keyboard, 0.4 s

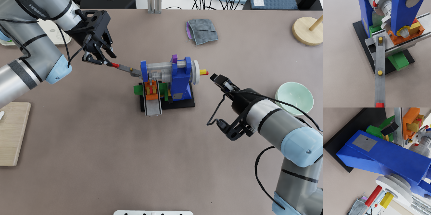R 178 570 298, -40 50 77, -64 -75 17, 29. L -165 613 397, 41 90 -13, -32 1 -95, 32. Camera 774, 1 94 34, 100 -1 0

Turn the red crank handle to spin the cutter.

R> d11 f26 w18 k12 e3 j22 x1 L> x1
